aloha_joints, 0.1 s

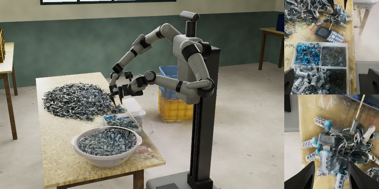R joints -38 62 -58 -93 5 12 -63, 375 -258 49, -18 33 -93, 98 -3 -20, 41. L joints -10 54 -19 -136 15 34 -61, 397 34 218, 3 -78 -63, -100 -3 0, 89. Camera 919 1699 856, -32 -88 -34, -94 34 0
[-0.169, 0.942, -0.329, -2.375, 0.268, 0.596, -1.057, 0.99, -0.655, 1.090, -1.011, -1.629, 0.086, 0.217, -1.099, 0.46]

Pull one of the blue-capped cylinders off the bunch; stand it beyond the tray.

[-0.169, 0.942, -0.329, -2.375, 0.268, 0.596, -1.057, 0.99, -0.648, 1.087, -1.013, -1.625, 0.085, 0.216, -1.096, 0.46]
